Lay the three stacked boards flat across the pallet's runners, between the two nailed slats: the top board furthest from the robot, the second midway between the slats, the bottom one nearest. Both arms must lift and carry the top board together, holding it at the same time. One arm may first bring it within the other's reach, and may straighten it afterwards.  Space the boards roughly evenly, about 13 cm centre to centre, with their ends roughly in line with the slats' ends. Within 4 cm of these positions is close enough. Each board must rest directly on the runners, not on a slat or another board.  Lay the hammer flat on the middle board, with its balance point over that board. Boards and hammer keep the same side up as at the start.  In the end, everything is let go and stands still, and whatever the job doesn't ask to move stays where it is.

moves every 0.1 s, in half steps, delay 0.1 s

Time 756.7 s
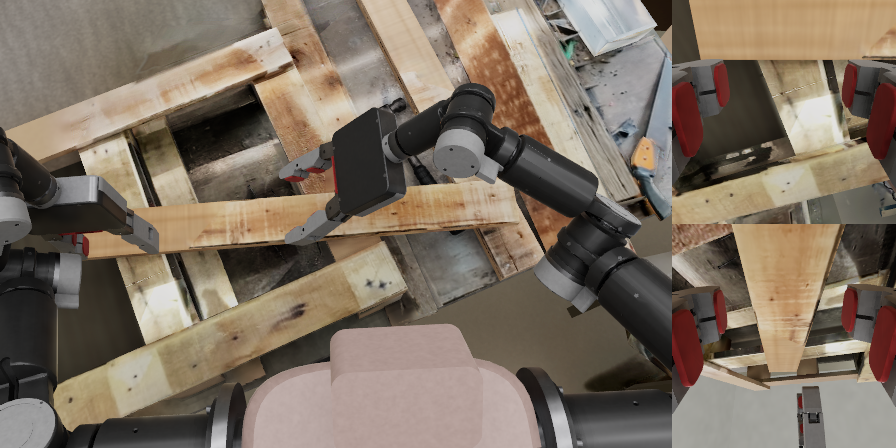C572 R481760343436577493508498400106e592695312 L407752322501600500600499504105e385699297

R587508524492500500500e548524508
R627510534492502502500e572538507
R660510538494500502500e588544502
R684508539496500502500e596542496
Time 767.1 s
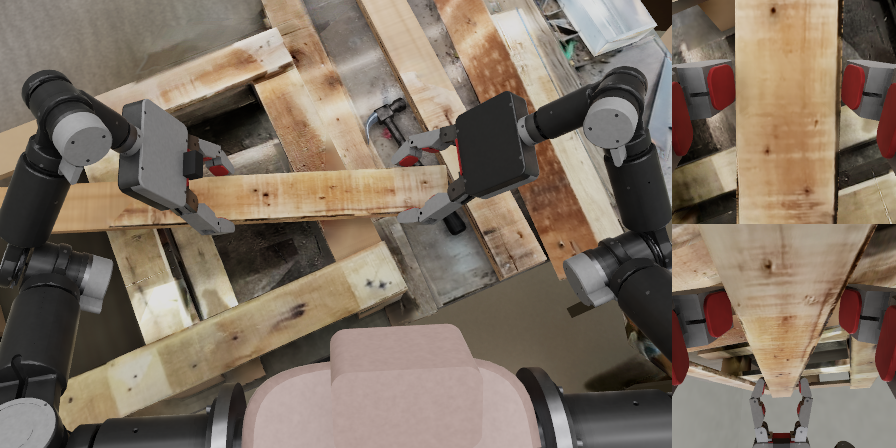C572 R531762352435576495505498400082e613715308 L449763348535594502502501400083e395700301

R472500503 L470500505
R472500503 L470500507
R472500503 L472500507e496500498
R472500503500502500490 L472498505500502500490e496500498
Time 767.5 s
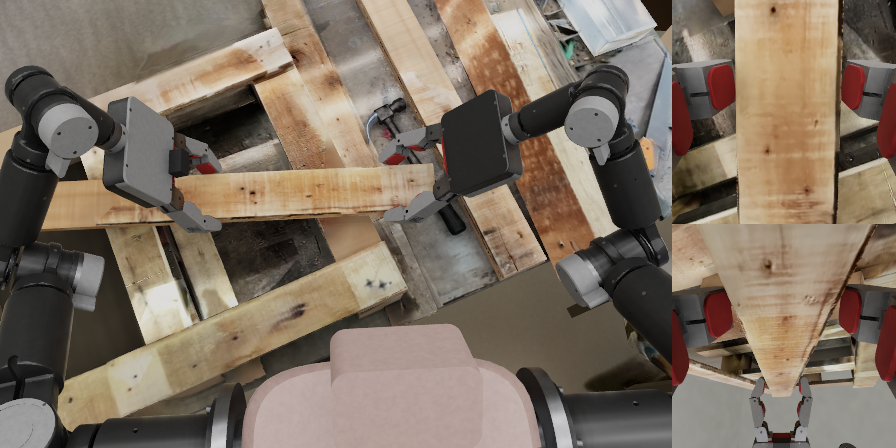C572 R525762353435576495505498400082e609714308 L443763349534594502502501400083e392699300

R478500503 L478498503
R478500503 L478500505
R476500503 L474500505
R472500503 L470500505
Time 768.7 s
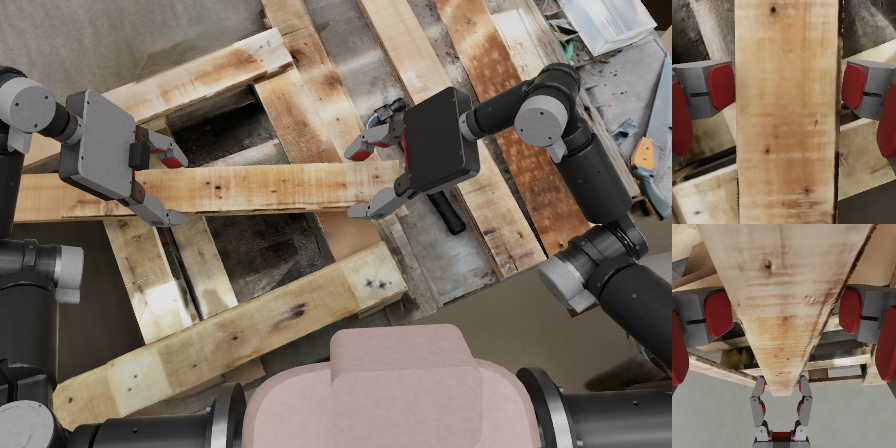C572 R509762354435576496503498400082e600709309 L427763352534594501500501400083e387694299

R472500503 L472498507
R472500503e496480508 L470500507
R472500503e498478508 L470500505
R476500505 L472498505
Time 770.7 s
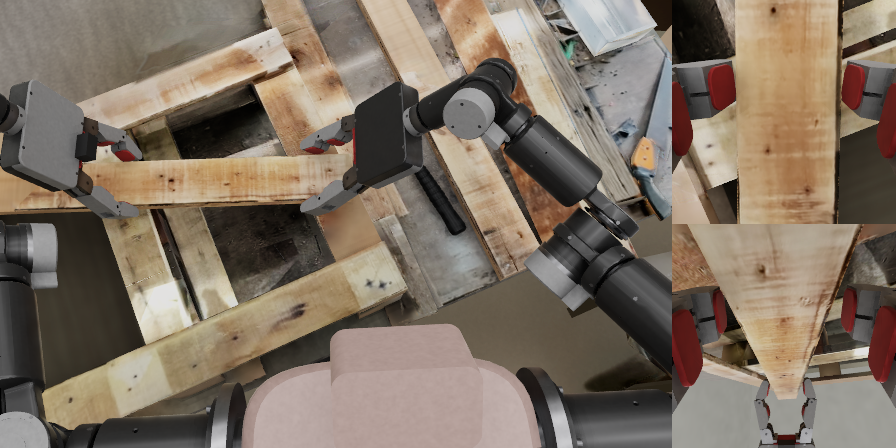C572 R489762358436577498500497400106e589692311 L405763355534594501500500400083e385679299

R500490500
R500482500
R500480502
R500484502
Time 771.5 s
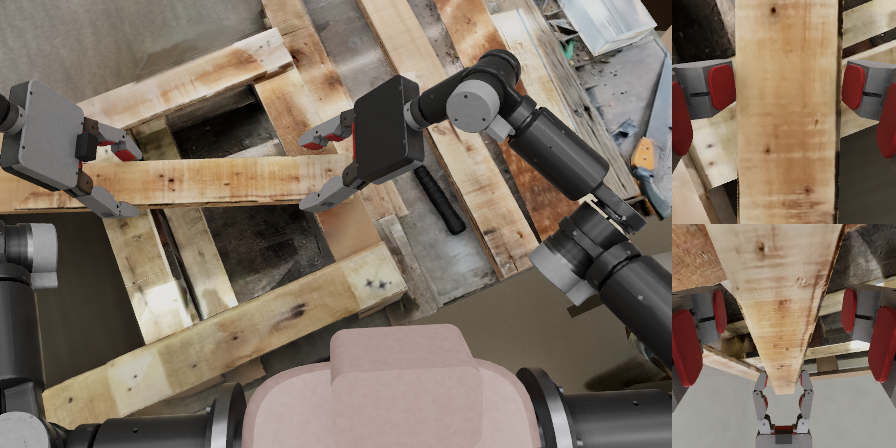C572 R489757357436577497501497400106e590687312 L405763355534594501500501400083e385679299

R500490500
R500490502e510492504
R500492500e512490505
R502494502e512494505
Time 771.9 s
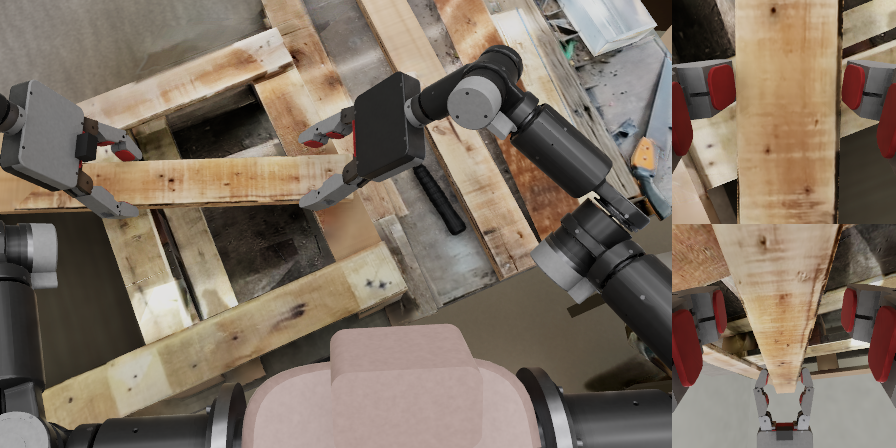C572 R489755358436577498500497400106e590685312 L405763355534594501500501400083e385679299

R502494502
R500494500e508498504
R498494500
R500496502
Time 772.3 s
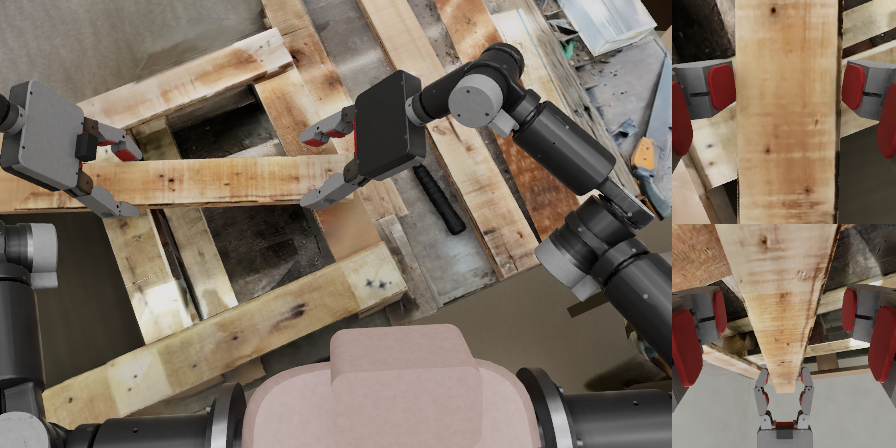C572 R489754358436577498500497400106e591684313 L405763355534594501500501400083e385679299

R500494500e510496504
R500494500e512498505
R500496500
R500496502e510498504
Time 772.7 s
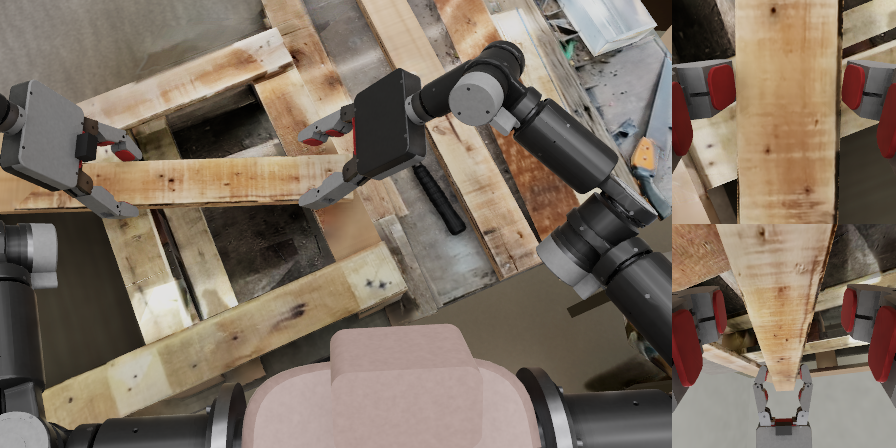C572 R489752357436577497501497400106e591682313 L405763355534594501500501400083e385679299

R502496502
R502494500e512498505
R500494500e510498504
R500496502
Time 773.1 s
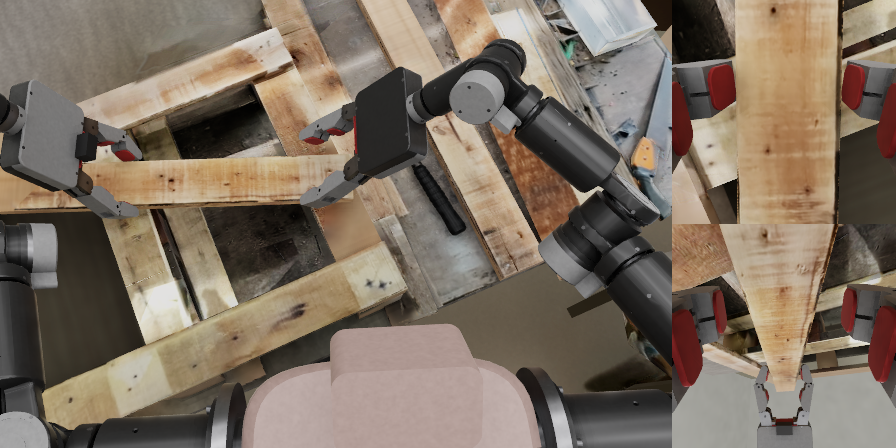C572 R489752358436577498500497400106e591681313 L405763355534594501500501400083e385679299

Re508498504
Re510500504
Re510502504
Re510504504
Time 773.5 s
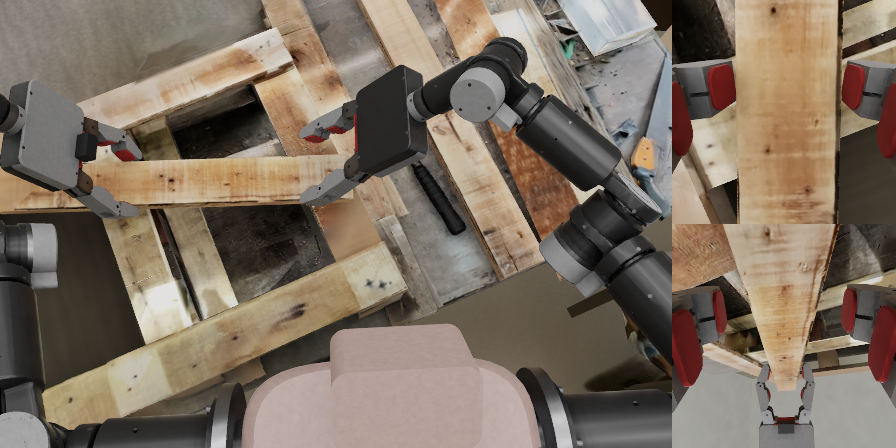C572 R489751358436577498500497400106e591680313 L405763355534594501500501400083e385679299

Re510504504
Re508508502 L492500508500492500490
Re508508502 L481500517500484500490
Re510506504 L477500519500482500490
Re510506504 L483500513500486500490
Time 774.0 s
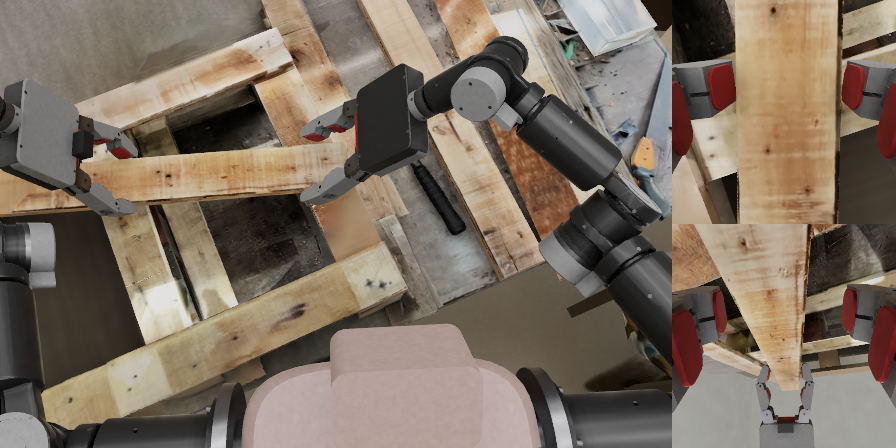C572 R490751359436577498500497400106e591680313 L403763357534594503507501400083e385678299

Re510506504 L483500513500486500490
Re510506504 L481500517500484500490
Re510506504 L477500519500482500490
Re510506504 L483500515500486500490
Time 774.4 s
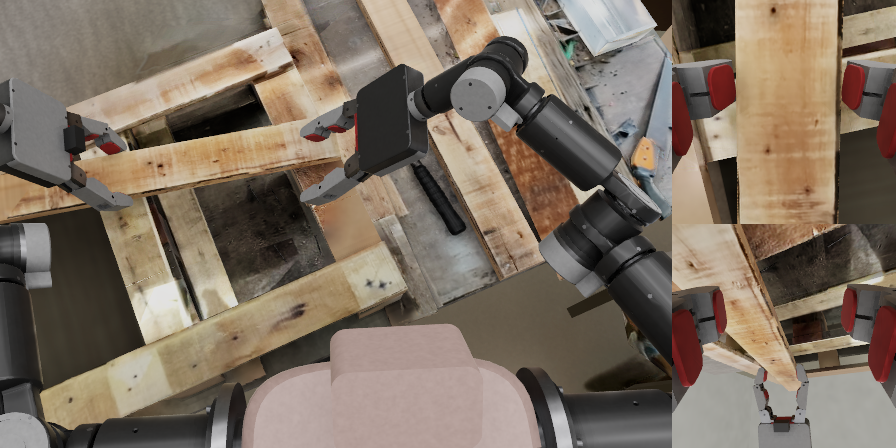C572 R490751359436577498500497400106e591680313 L399763360533594507518501402082e384678298

Re510506504 L483502513498486500490
Re510506504 L479504517498484500490
Re510506504 L479504519498482500490
Re510506504 L481510515498486498490
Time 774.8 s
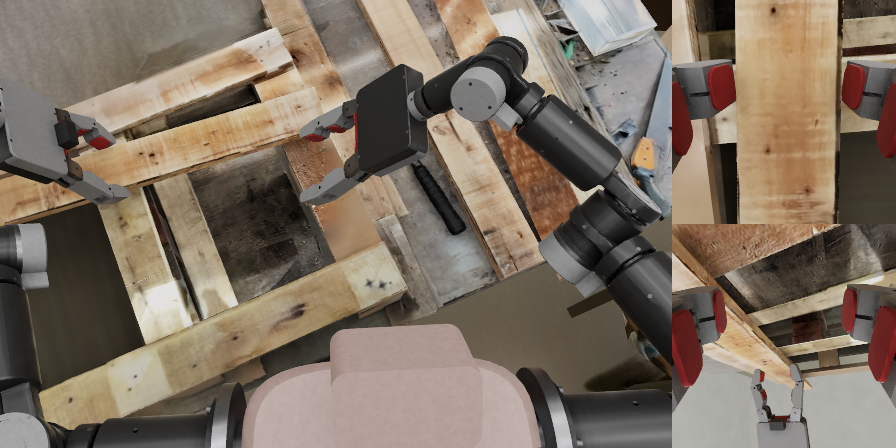C572 R489751359436577498500497400106e591680313 L395763364532594511530501405082e382678298

Re510506504 L483518513498488498490
Re510506504 L488514509498490500490
Re510506504 L496518506
Re510506504 L498526502
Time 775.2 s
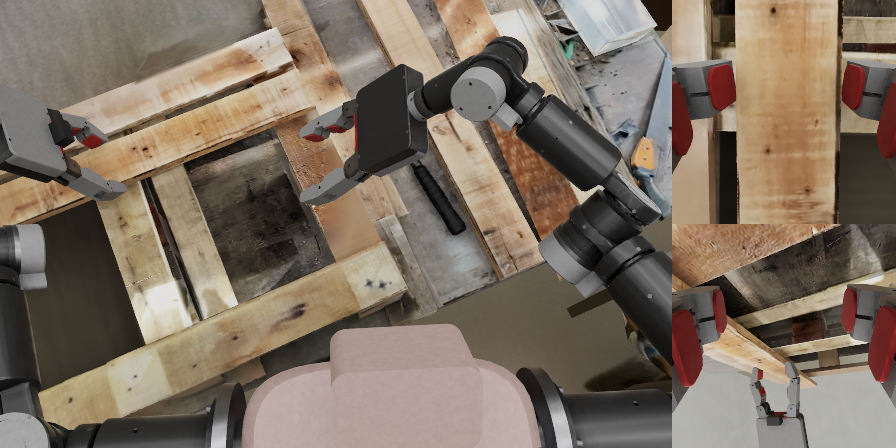C572 R489751358436577498500497400106e591680313 L392767366531594514539501408082e382678297

Re510506504 L500526500
Re510504504 L500520500
Re510504504 L500516500
Re510506504 L500514500e490518496
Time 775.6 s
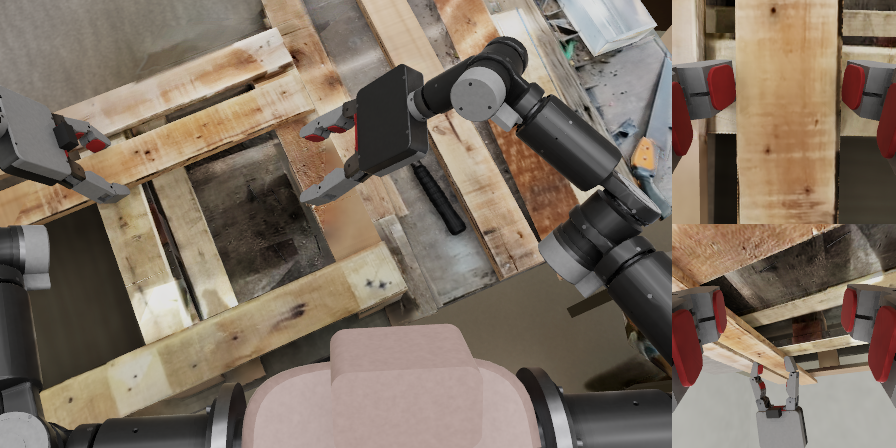C572 R489751359436577498500497400106e591680313 L392771366531594513539500408082e383678298

Re510506504 L500508498500500500532e488516495
Re510506504 L500502498500500500532e490516496
Re510506504 L500500500500500500532e492512496
Re510504504
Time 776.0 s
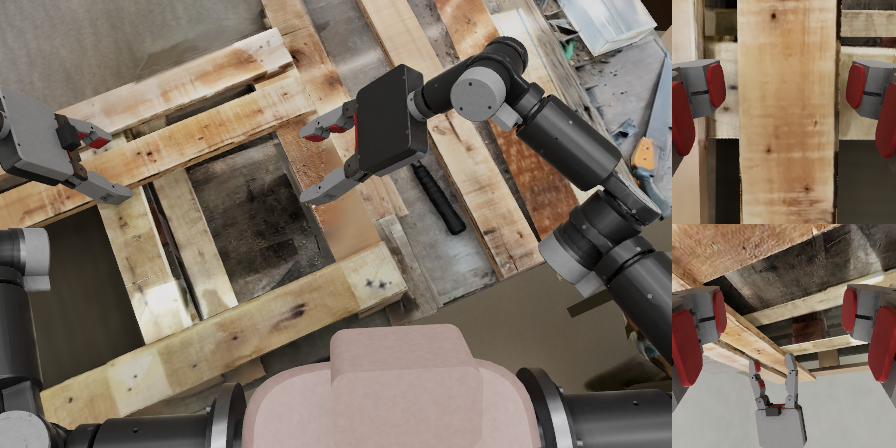C572 R489751359436577498500497400106e591680313 L392772367531594514538501408105e383679298

Re510506504 Le494508498
Re510506504 Le494510498
Re510506504 Le494510498
Re510506504 L500488498e492506496
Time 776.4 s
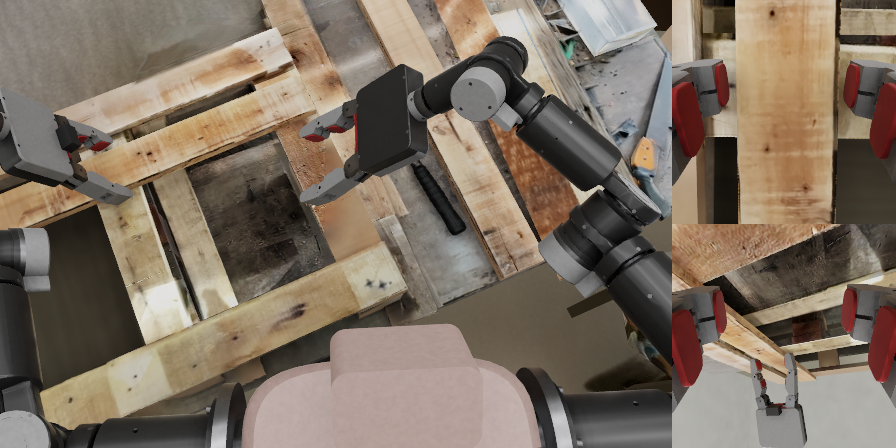C572 R489751358436577498500497400106e591680313 L392772367531594514538501408106e383679298

Re510504504 L500476498e490502496
Re510504504 L502472500e490500494
Re510506504 L502472498e490500494
Re510506504 L500470498e490500494
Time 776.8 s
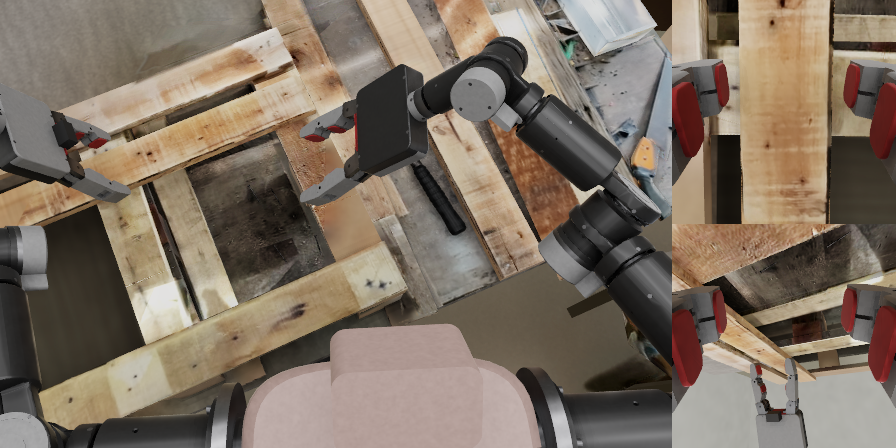C572 R489751358436577498500497400106e591680313 L392768366531594514538501408106e382678298

Re510506504 L500470498e492498496
Re510506504 L500484500
Re510504504
Re510506504
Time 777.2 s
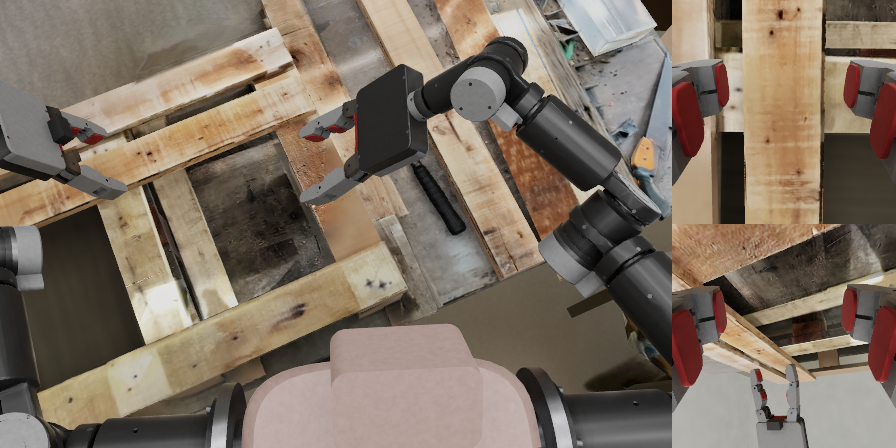C572 R489751358436577498500497400106e591680313 L393763366531594514538501408106e381677297

Re510506504
Re510506504
Re510506504
Re510506504
Re508510502 L502498502e498502500
Re508510502 L512492507502500498500e496504498
Re508506504 L523484515504500496500e492510496
Re510506504 L533478520506500494500e490514496
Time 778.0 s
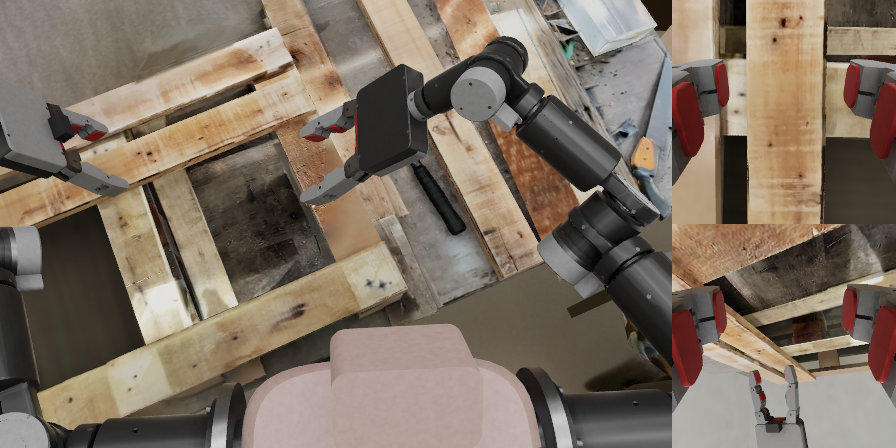C572 R490751359436577498500497400106e591681313 L394762367532593515539502408106e381678297

Re510506504 L545474518508502494500e486522491
Re508508504 L553472513508504494500e482526491
Re510508504 L562470505506504492500e486522491
Re510506504 L570468495506504490500e486522491
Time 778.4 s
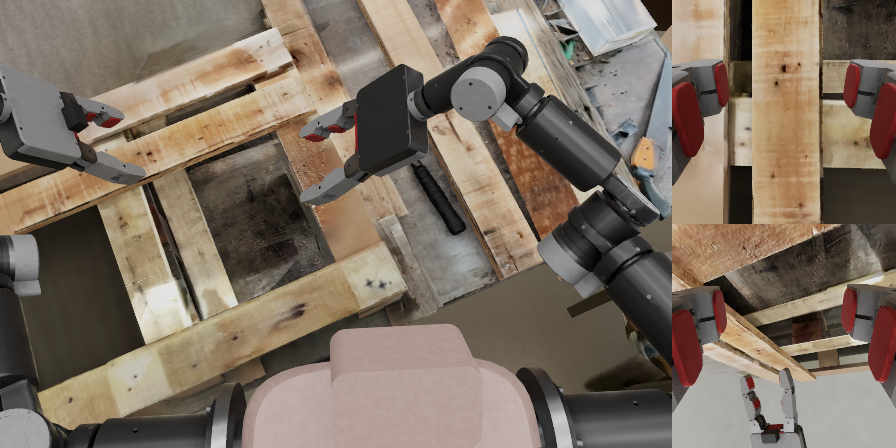C572 R489751359436577498500497400106e591681313 L405756371537591520538505408106e378682295

Re510506504 L575468485506508492500e484524489
Re510506504 L576472469502510492500e486520489
Re510506504 L578474456500510492500e485520487
Re510506504 L575480445500512494500e483522485
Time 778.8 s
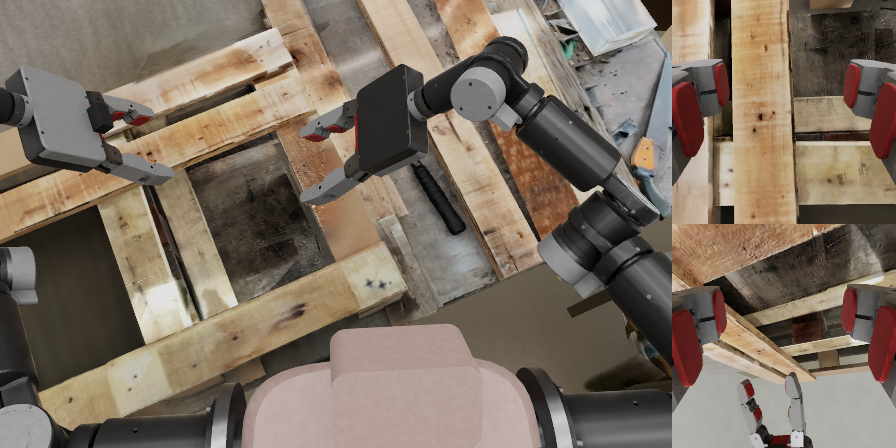C572 R490751359436577498500497400106e591681313 L421748367544587521533506406106e375686293

Re510506504 L569486435500514496500e485522485
Re510506504 L561492429498512498500e487520485
Re510506504 L551498428496512500500e489516487
Re510506504 L541500434496512500500e490512490
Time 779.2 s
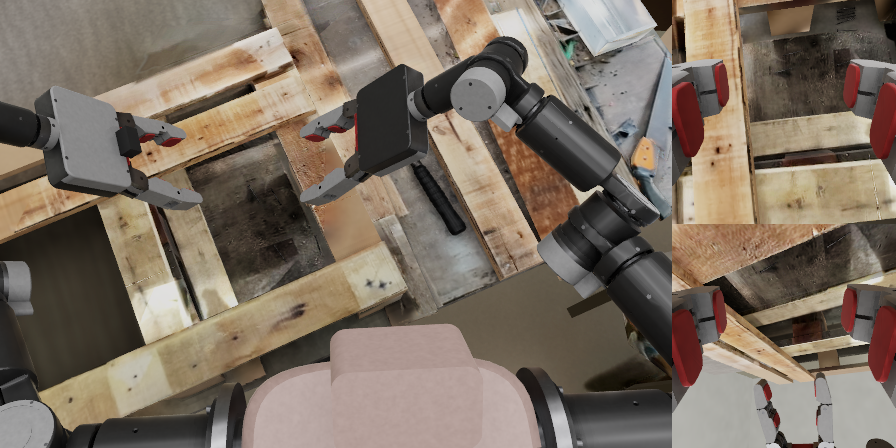C572 R490751359436577498500497400106e591681313 L436745353548586516525504403106e372690290

Re510506504 L533502441496508500500e490512490
Re510506504 L522502455498506500500e492510492
Re510506504 L511502472e494506494
Re510506504 L504502490e498502498
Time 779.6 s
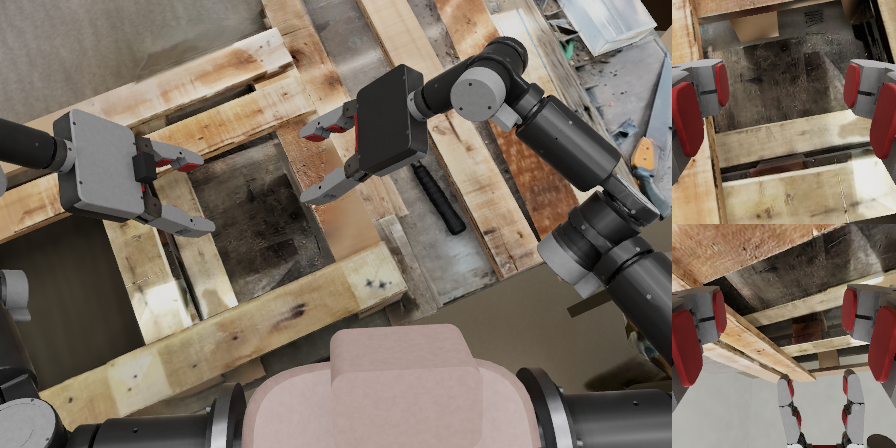C572 R490751359436577498500497400106e591681313 L442746342549587512519502402106e370692288

Re510506504
Re510506504
Re510506504
Re510506504
R506496504500502500500e512512505
R517490515500510500500e524522509
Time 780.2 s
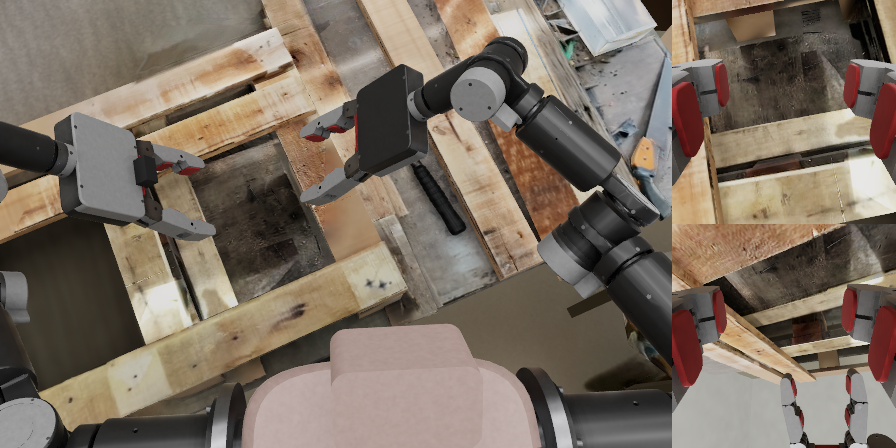C572 R489751358436577498500497400106e591681313 L442746341549587511519502402106e370693288

R531482529500518500500e537532512
R548478544500522498500e538532510
R552472548500526500500e538530506
R546472542502524502500e538530506
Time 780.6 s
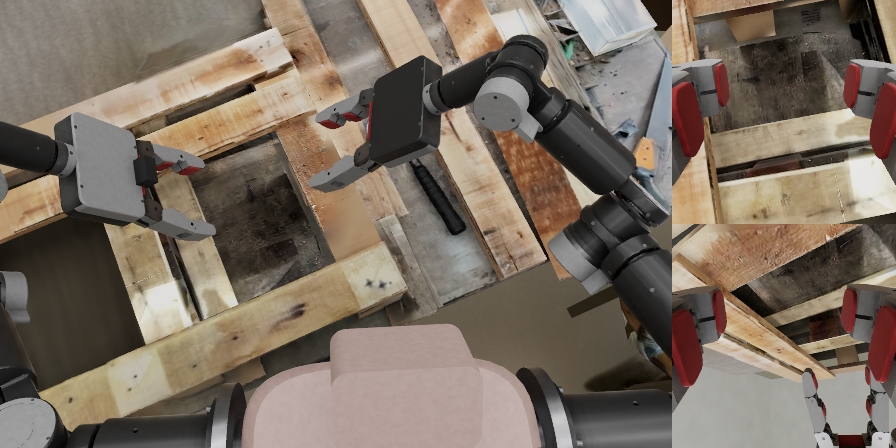C572 R496746365437577507486497401106e597687314 L442746341549587511519502402106e370693288

R533482528502516502500e526520503
R513494513500506500500e510506500
R504500502
hold
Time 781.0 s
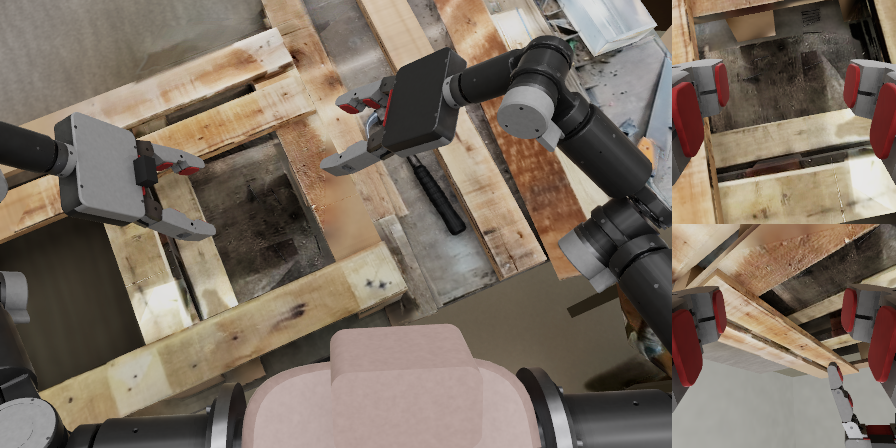C572 R502744370438577513476497403106e602690315 L442746341549587511519502402106e370693288

hold
hold
hold
R504506510500504500500e502506500
R520524537498516500500e504518498
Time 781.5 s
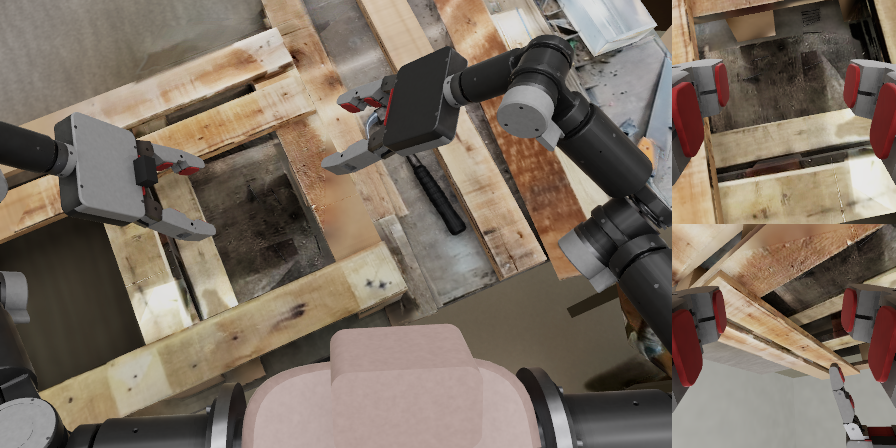C572 R503744370438577513476497403106e602691315 L442746341549587511519502402106e370693288

R543548570496532498500e508532496
R564570593494546498500e512542495
R583584606494554498500e514552491
R603592611496558496500e515558487
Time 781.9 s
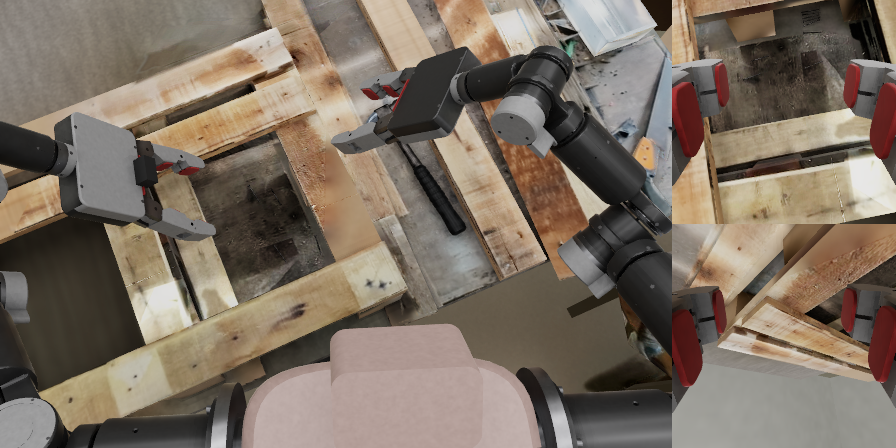C572 R512754386444578527451495413106e604698314 L442746341549587511519502402106e370693288

R613592605498558498500e515560485
R618590594500556498500e519562481
R617584578502552498500e517558479
R605570561506544498500e517554477
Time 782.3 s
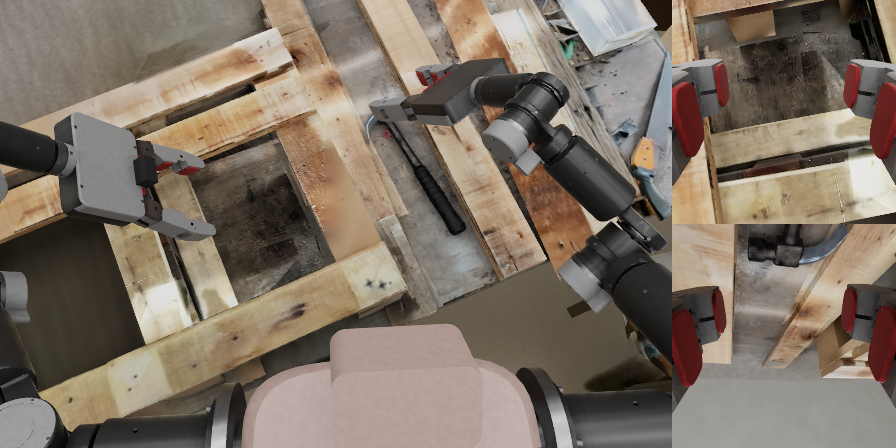C572 R536773409461579548419495442106e607709311 L442746341549587511519502402106e370693288

R588556544506534498500e515546479
R565540529504524500500e511532482
R535524516502514500500e507520488
R514510505e502508494
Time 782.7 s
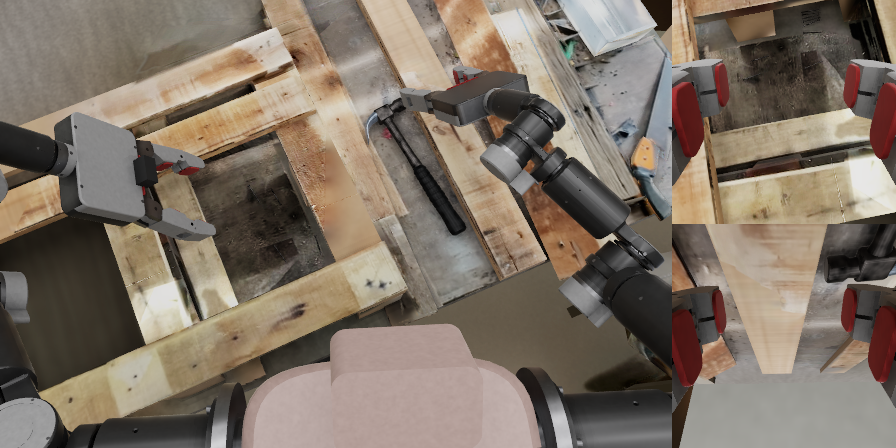C572 R553783417474577558408498462106e609717307 L442746341549587511519502402106e370693288

hold
hold
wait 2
R502512500
R504524502
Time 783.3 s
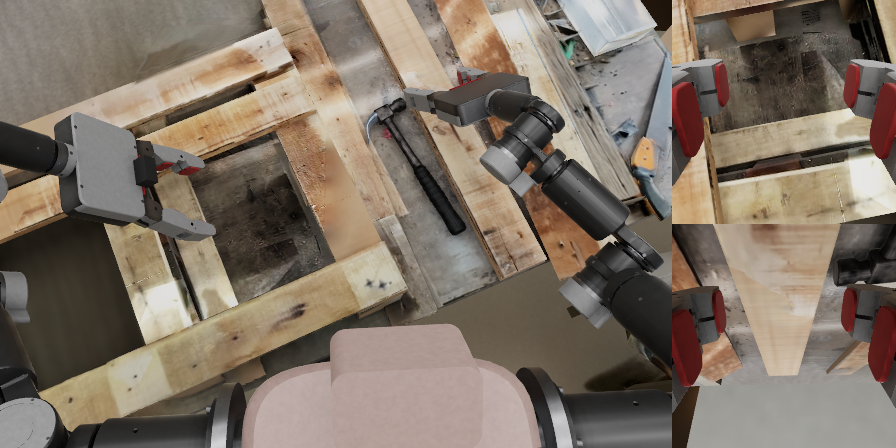C572 R554784418475577559407498463106e609718307 L442746341549587511519502402106e370693288

R506530502
R504524502
R502522500
R500524500
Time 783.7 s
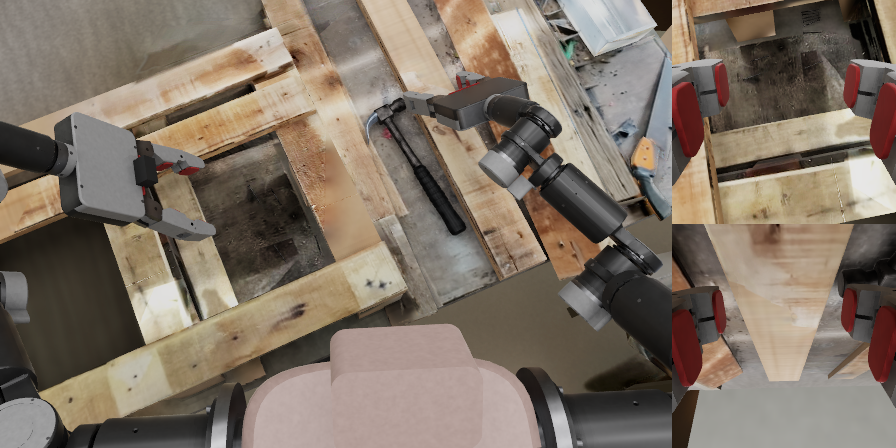C572 R555789418475577559407498464106e610720306 L442746341549587511519502402106e370693288

R500518498
R500512498
R502510500
R500506500500500500460
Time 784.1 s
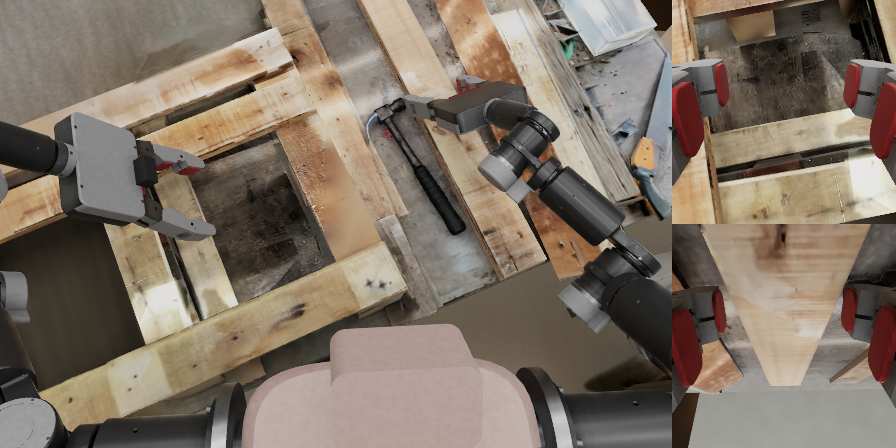C572 R555793418475577559407498464106e610721305 L442746341549587511519502402106e370693288

R500502500500500500460
R500500500500500500460
R500500500500500500460
R500500500500500500460
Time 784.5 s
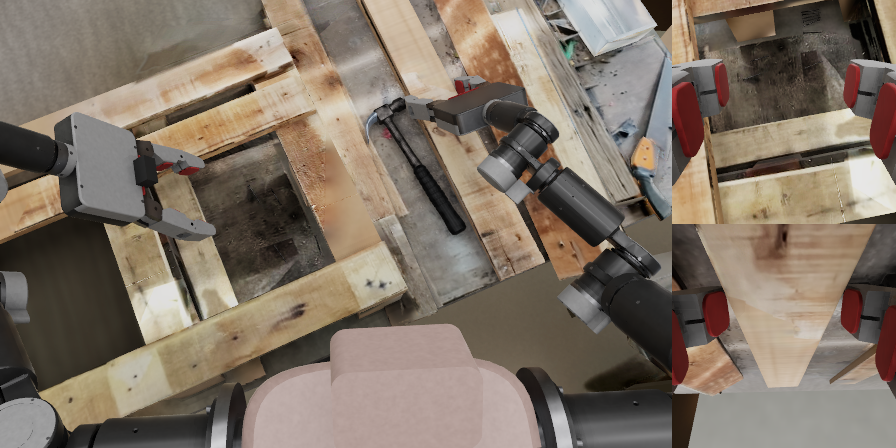C572 R555793418475577559407498464089e609721305 L442746341549587511519502402106e370693288

R500500500500500500460
R500488500
R500476500
R500470500
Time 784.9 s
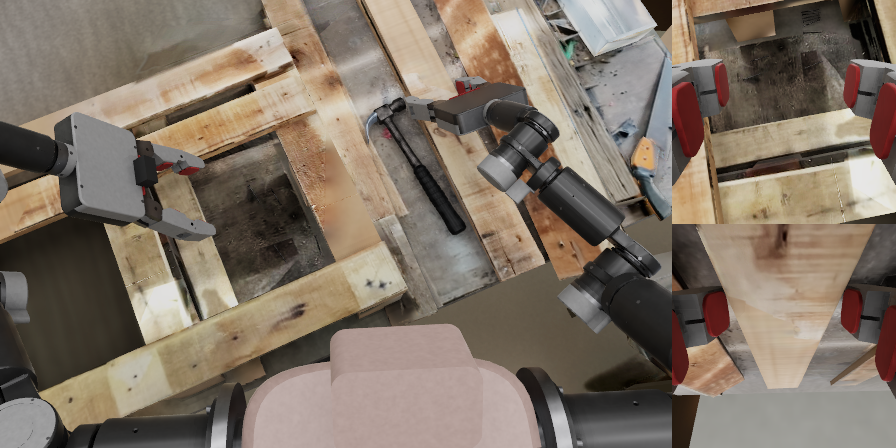C572 R556793418476578558407498464089e609720305 L442746341549587511519502402106e370693288

R500468502
R498470502
R500470502
R500474502
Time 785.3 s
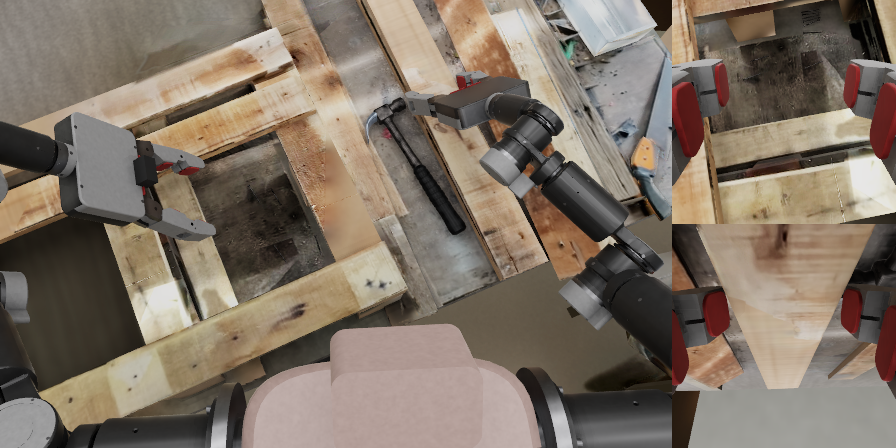C572 R555787418476578558407498464089e610719306 L442746341549587511519502402106e370693288

R500486502
hold
hold
hold
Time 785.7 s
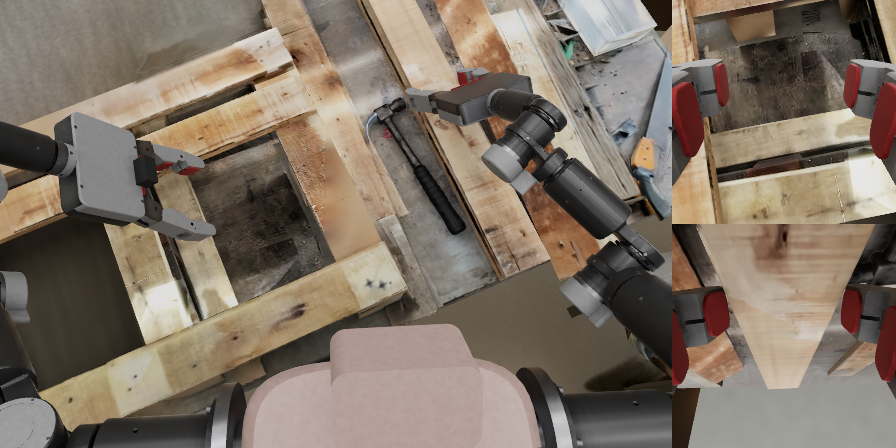C572 R555784418475578558407498464089e610717307 L442746341549587511519502402106e370693288

R488488493500496502490e500500500
R457458480500488504490e500486508
R418420458498474506490e499468518
R391388431498458504490e499454524
R378372404500448504490e499446524
